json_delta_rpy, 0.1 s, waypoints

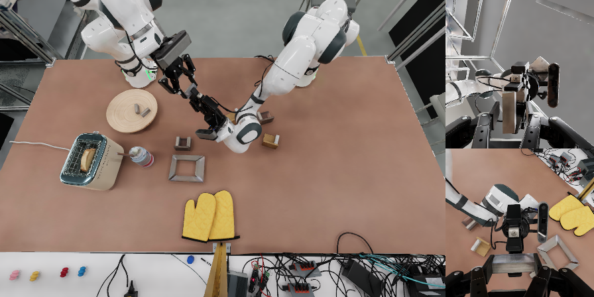R 406 -99 409, 27 43 -86, 84 -54 0, 62. L 410 -94 406, -34 -58 74, 38 63 67, 44. Camera 828 28 931, -35 -1 -94, 0 100 -1

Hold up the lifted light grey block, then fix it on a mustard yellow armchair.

{"right": {"position": {"x": 1.6, "y": 1.2, "z": 4.0}, "rotation": {"roll": 0.1, "pitch": 0.0, "yaw": 0.3}, "grip": 0.25}, "left": {"position": {"x": 0.0, "y": 0.0, "z": 0.1}, "rotation": {"roll": -0.2, "pitch": -0.3, "yaw": 0.3}}}
